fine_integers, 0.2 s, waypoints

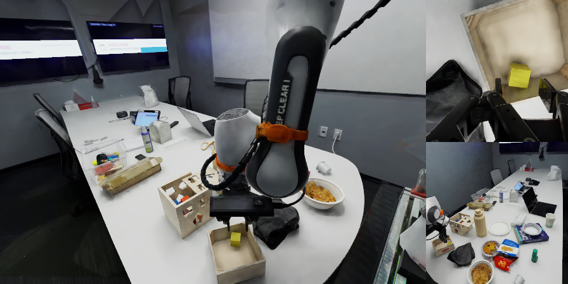R 370 202 89, -1 0 -100, 71 70 0, 48. Camera 108 469 542, 71 -56 -42, -65 -76 -9
36960,20222,8893,-12079,-28937,30,4767

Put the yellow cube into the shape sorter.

37689,20484,8491,-12174,-28891,26,4734
